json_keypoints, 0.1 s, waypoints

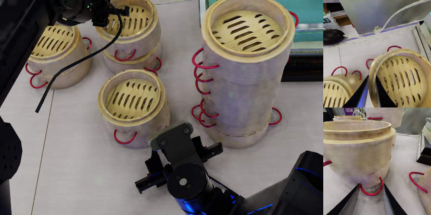R 337 70 24, 85 43 -29, 45 -89 1, 41. L 578 201 130, 58 -14 -80, -23 -97 0, 14. Camera 1 0 725, 50 10 -86, 3 -100 -9
{"right": {"points": [234.2, 18.8, 58.9, 322.9, 97.5, 23.3, 350.5, 43.0, 23.9]}, "left": {"points": [508.1, 217.9, 226.5, 573.8, 184.8, 130.2, 581.5, 217.8, 130.1]}}

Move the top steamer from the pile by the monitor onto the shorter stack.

{"right": {"points": [235.2, 17.1, 58.5, 325.5, 92.5, 23.3, 349.3, 46.5, 23.8]}, "left": {"points": [490.2, 220.7, 244.1, 558.3, 193.9, 148.4, 562.9, 213.3, 148.4]}}
